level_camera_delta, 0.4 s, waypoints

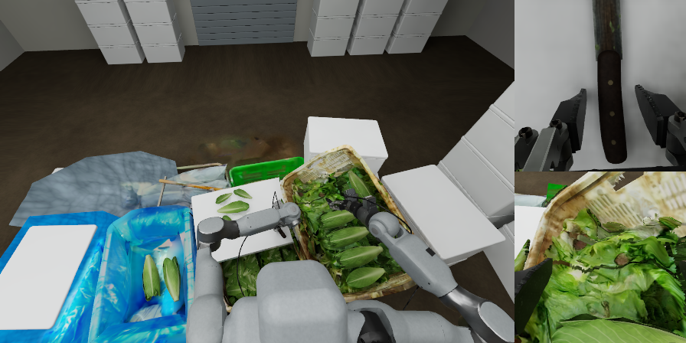R 357 952 606, -27 57 77, 94 -1 34, 100. L 102 1217 564, -8 98 19, 87 -2 49, 41. Camera 1622, -1 78 62, 100 1 0

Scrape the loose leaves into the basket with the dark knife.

L500500500500500500459
